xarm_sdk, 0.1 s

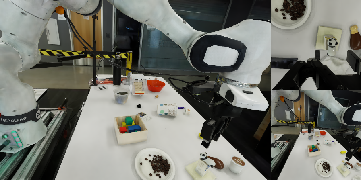R 667 -227 161, -1 1 -100, 90 43 -1, 54. Camera 351 -505 463, 18 90 -40, 98 -16 9
arm.set_servo_cartesian([667.5, -227.1, 161.0, -179.6, -0.5, 115.7])
arm.set_gripper_position(518)

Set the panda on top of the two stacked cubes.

finish()
